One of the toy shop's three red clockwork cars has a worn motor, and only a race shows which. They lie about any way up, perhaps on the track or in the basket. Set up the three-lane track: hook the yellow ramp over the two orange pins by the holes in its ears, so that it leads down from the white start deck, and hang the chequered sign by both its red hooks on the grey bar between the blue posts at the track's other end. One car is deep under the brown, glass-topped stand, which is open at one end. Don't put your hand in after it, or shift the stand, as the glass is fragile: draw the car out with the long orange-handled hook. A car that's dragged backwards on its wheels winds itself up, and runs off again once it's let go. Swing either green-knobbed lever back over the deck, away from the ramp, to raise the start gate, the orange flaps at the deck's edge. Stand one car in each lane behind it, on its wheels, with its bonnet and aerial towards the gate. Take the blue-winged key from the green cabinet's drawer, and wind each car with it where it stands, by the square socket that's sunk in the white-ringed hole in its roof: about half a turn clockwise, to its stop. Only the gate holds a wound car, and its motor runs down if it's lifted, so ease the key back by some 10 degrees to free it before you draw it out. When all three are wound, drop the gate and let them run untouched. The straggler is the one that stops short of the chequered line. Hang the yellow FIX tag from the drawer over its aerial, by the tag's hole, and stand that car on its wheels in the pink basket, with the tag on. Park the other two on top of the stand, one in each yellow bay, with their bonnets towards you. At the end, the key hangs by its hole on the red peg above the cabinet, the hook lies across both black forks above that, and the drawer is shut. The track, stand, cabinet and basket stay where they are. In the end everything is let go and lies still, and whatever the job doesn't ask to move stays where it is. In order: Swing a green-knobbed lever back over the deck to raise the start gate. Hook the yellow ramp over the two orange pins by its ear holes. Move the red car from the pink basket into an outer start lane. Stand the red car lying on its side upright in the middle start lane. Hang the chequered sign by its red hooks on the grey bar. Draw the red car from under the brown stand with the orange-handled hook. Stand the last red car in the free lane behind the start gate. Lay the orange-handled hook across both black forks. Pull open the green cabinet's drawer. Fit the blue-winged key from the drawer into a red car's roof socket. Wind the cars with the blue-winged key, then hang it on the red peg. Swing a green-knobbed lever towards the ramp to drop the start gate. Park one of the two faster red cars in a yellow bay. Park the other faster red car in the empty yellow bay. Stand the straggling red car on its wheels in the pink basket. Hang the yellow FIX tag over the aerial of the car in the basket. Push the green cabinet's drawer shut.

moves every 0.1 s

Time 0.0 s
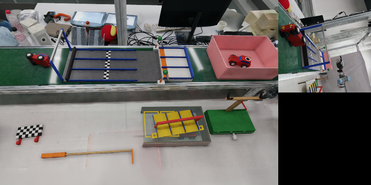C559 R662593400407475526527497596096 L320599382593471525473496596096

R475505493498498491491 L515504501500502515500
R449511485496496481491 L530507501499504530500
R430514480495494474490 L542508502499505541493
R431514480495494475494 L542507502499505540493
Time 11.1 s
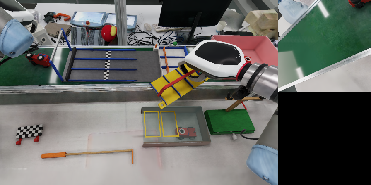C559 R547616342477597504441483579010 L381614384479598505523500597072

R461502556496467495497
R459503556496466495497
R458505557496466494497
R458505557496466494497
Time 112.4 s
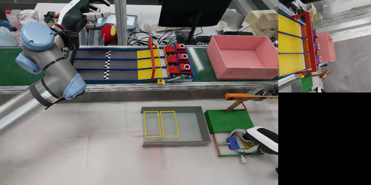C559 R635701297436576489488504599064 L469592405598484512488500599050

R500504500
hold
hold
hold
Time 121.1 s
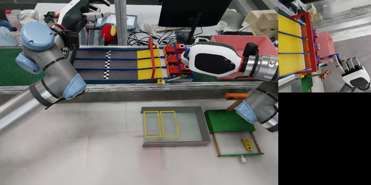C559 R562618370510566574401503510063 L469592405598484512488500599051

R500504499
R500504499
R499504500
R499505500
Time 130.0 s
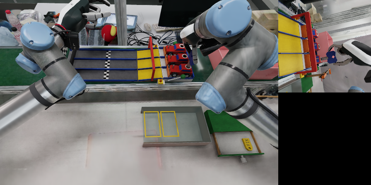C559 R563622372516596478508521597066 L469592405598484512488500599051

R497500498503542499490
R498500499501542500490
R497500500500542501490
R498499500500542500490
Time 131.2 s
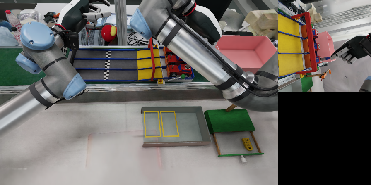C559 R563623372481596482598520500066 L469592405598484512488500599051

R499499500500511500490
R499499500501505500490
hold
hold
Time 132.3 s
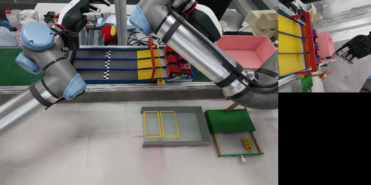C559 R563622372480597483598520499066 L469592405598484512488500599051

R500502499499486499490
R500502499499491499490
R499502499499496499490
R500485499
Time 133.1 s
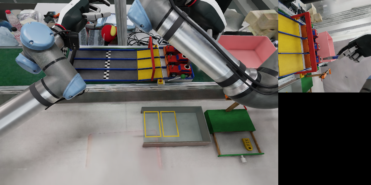C559 R563613372483596479597520513066 L469592405598484512488500599052

R499499510500460500490
R500501514500445499490
R500502513500446499490
R501502513500446499490
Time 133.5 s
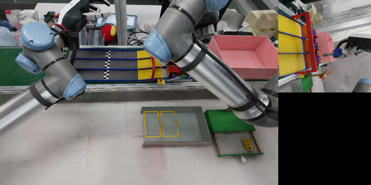C559 R562613377499597474570519569066 L469592405598484512488500599052

R500502513500447499490
R501502513500447498490
R500502513500446499490
R501502513500446499490
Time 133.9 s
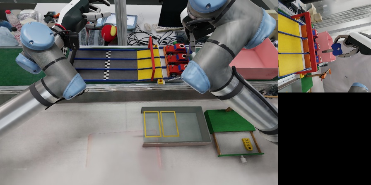C559 R562613382516597480510519598066 L469592405598484512488500599052

R502500514500446499490
R502501514500447499490
R502500514500447499490
R503502513500447499490
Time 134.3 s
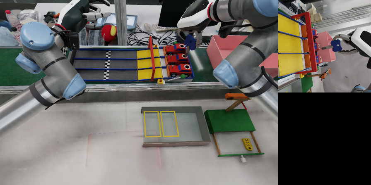C559 R561613387526597495445519581066 L469592405598484512488500599052

R503501511501446499490
R502502506501447498490
R501503503501449497490
R498503500502459496490
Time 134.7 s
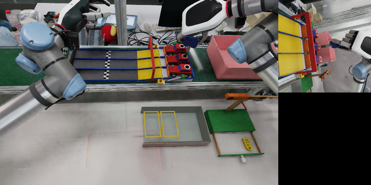C559 R562614389525596513407520530066 L469592405598484512488500599052

R498504500502467496490
R498503500502483498490
R499501501501493499490
hold
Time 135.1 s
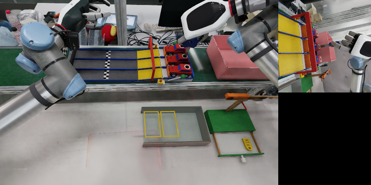C559 R561615389524595521403522509066 L469592405598484512488500599052

hold
hold
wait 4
R500502501499500501490
R500503501
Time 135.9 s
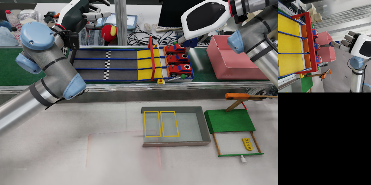C559 R562615389524595521403522510066 L469592405598484512488500599052

R499502501
hold
R499504500
R499508500
R499512500
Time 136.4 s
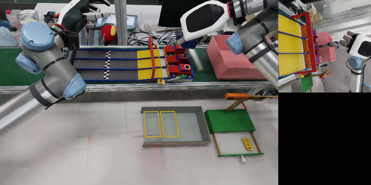C559 R561617389523595520403522509066 L469592405598484512488500599052

R500512501
R500513500
R500512500
R500508500
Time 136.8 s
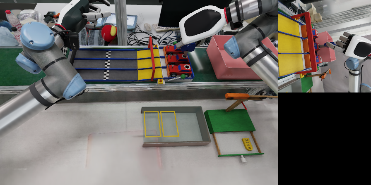C559 R561622389523595520403522509066 L469592405598484512488500599052

R500503500
R501501501499509502490
R502500502498517503490
R502500501498531504490
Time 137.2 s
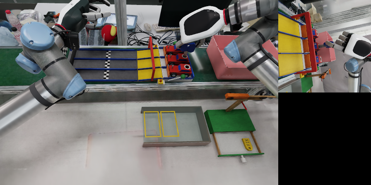C559 R562622390524596515405520523066 L469592405598484512488500599052

R502500501498538503490
R501500500499544502490
R501500500499545501490
R500500499500546501490
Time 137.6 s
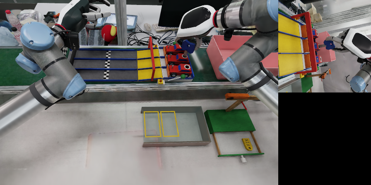C559 R562622390526597502426519564066 L469592405598484512488500599052

R500500500500545501490
R498500500500545500490
R498499500500545500490
R498498499501545500490
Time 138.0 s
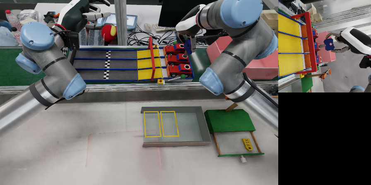C559 R563623390522597487475519595066 L469592405598484512488500599052

R498498499501545501490
R497499500500545500490
R497499500500545501490
R497499500500545500490
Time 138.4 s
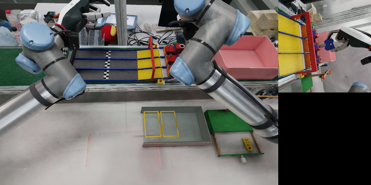C559 R563622390510597476538518591065 L469592405598484512488500599052

R497499500500545501490
R497498500500545500490
R499498501500545501490
R499498501501545500490
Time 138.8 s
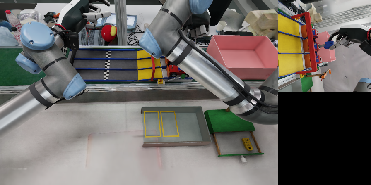C559 R562623390495597475582518555065 L469592405598484512488500599052

R499498501501546501490
R498498501501541500490
R499498501500537501490
R499498501500528500490
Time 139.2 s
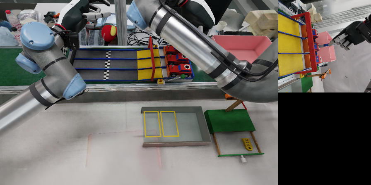C559 R562623390485597480598518513065 L469592405598484512488500599052

R499498501500523501490
R499498501501512500490
R499498501501505501490
hold
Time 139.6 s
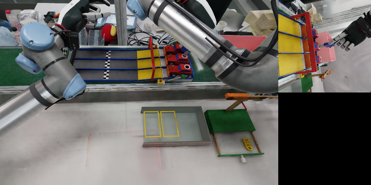C559 R562622390481597484598518493065 L469592405598484512488500599052

hold
hold
hold
R499499501500495500490
R499499501500490500490
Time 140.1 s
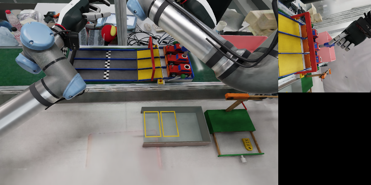C559 R562622390481597483598518496065 L469592405598484512488500599052

R499500501500486500490
R500501500500486500490
R500501500500491500490
R500501499500497500490
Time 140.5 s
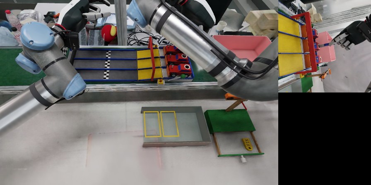C559 R562622390484597481598518510065 L469592405598484512488500599052

R499483499
R499466499
R500468501
R500485502
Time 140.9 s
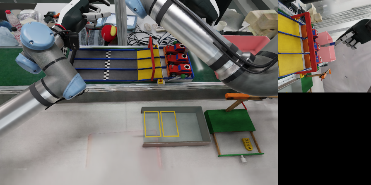C559 R562614390484597480598518510065 L469592405598484512488500599052

R500497506501479500490
R500498511501459499490
R501499514500445499490
R501501514500447499490
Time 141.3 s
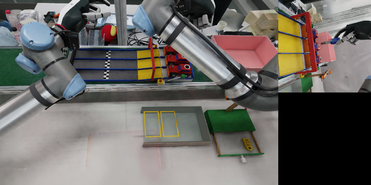C559 R562613394495597476581518555065 L469592405598484512488500599052

R501501514500447499490
R501501514500446499490
R501501514500446499490
R501501514500446500490
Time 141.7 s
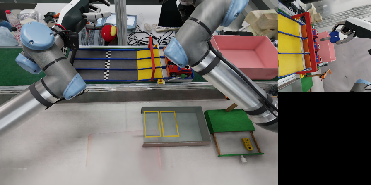C559 R561614398510597477535518592065 L469592405598484512488500599052

R503499515501447500490
R503499515500446499490
R502498515500446499490
R502498515500446499490
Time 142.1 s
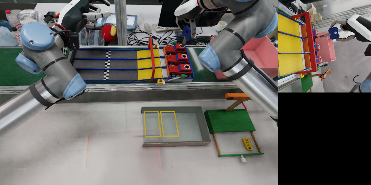C559 R561613404523597491459518590065 L469592405598484512488500599052

R502499513501447498490
R501500511501447497490
R500500506501448495490
R498500503502449494490
